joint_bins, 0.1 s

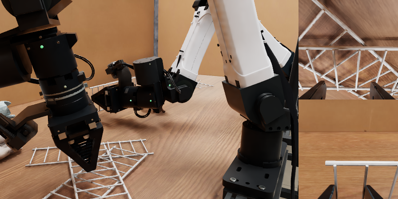R joints 54 144 80 53 53 10, 445 130 61, 99 1 -12, 1 -100 -2, 27. L joints 39 109 71 -65 5 -11, 231 411 48, -12 -22 -97, 77 -63 4, 42. Camera -53 709 243, 49 -84 -24, -87 -50 0

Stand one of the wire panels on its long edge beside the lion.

128 128 128 128 128 128 40 128 129 127 130 128 128 117
